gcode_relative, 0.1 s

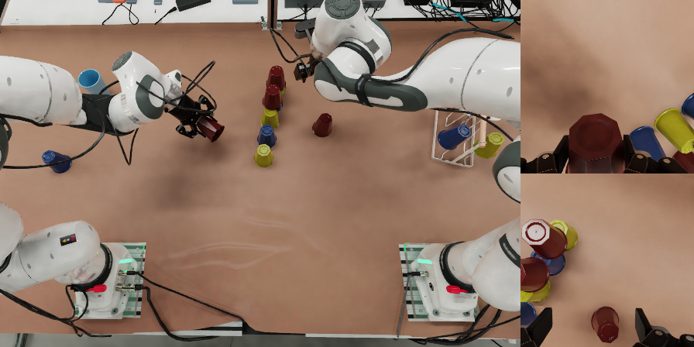R 555 -137 230, 25 -2 -97, 27 -96 9, 87. L 442 215 109, -6 -46 -89, 74 -61 27, 60. Camera -52 24 1048, 33 2 -94, 0 -100 -2

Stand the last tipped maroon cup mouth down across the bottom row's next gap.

T1 G91 G1 X0.5 Y-27.6 Z0.4 A-1.1 B1.6 C2.6 S88.2
T2 G91 G1 X1.5 Y-10.9 Z4.8 A2.4 B-4.0 C-1.6 S20.3
